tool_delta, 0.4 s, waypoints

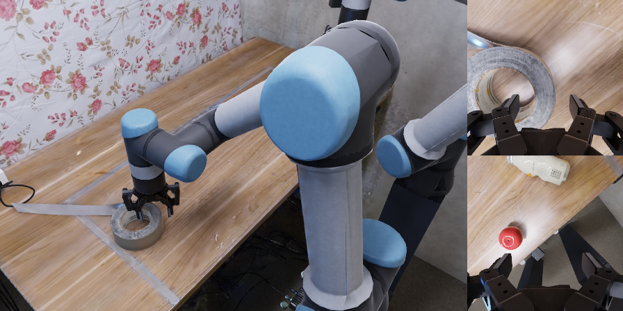R 334 528 1053, -1 100 -1, 99 1 15, 85. L -193 760 645, 0 100 0, 98 0 18, 62. Camera 824, 1 66 75, 100 -1 0

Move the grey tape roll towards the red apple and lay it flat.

R500500500 L503502542500500500501
